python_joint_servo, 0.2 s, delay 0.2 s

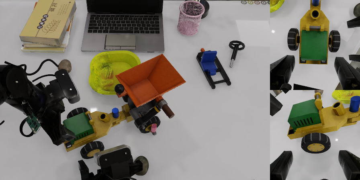R joints 67 106 -39 50 -45 -2, 249 49 57, 73 49 -48, 41 -87 -27, 73. L joints -20 99 -76 -14 63 48, 319 132 130, 12 -29 -95, -90 -43 1, 63. Camera 6 -37 726, 56 -1 -83, -1 -100 0
right.servo_j([1.176, 1.846, -0.687, 0.866, -0.794, -0.039])
right.gripper.move(0.073)
left.servo_j([-0.341, 1.735, -1.319, -0.244, 1.098, 0.842])
left.gripper.move(0.063)

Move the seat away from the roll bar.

right.servo_j([1.176, 1.845, -0.682, 0.868, -0.794, -0.046])
left.servo_j([-0.341, 1.737, -1.319, -0.244, 1.098, 0.842])
